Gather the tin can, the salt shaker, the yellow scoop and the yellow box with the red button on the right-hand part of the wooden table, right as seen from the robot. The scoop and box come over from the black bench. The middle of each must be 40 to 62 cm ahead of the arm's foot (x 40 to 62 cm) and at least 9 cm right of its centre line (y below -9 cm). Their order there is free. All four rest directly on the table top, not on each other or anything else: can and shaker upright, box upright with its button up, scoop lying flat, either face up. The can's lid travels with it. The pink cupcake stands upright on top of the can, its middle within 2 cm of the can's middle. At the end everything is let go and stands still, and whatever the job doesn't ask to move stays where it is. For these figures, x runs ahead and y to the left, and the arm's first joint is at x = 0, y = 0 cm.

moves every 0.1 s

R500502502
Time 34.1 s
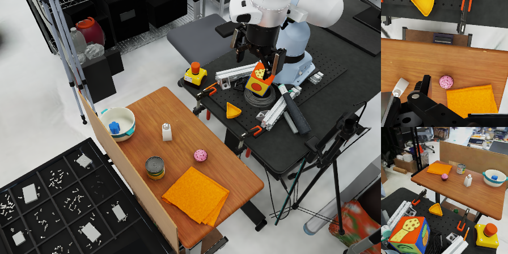C554 R547650408500600503570503429089e620563501

R500503504500501500500
R499517510500503499500
R498529515500505499500
R497529515500505499500
R497535516499507499486
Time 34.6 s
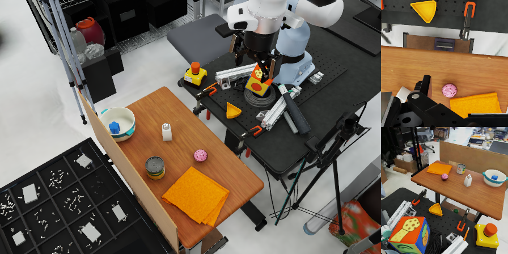C554 R548657412501600505569503428087e620563500

R497538516499508500486
R497542517499509500489
R498535514499507499500
R497536513499507499476
R497538513498508499476
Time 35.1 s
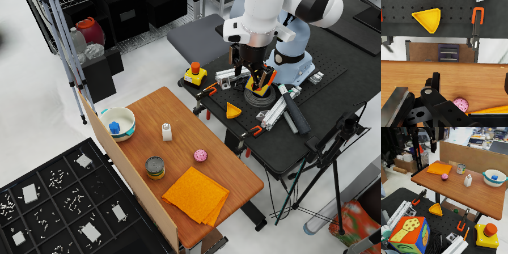C554 R547671418502600506564503423066e620563499

R497542514498509499480
R497536512499508499490
R497537513499508499475
R497538512499508499476
R497543514499509499477
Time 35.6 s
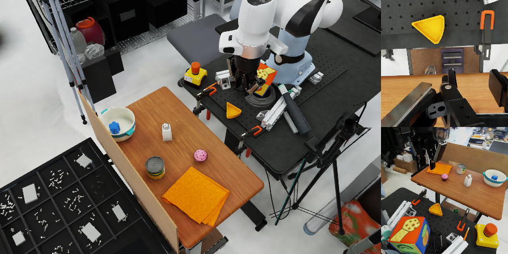C554 R547685423504600506559502419036e616561496

R497536512499508499486
R497538512499508498500
R496539512499508498500
R496543513499509498500
R496537511499508499500
